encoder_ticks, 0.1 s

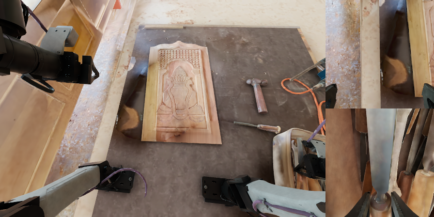R joints -67 93 59 -60 5 -59, 85 -469 79, -11 2 -99, -14 -99 -1, 21. L joints 12 75 91 -78 6 12, 282 274 308, 48 0 -88, -1 -100 -1, 90. Camera 60 0 601, 40 7 -91, 9 -100 -4
1286,3102,2719,1367,2107,1380,21,2187,2903,3082,1163,2112,2180,90

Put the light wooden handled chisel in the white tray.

1280,3113,2716,1388,2097,1390,0,2187,2903,3082,1163,2112,2180,90
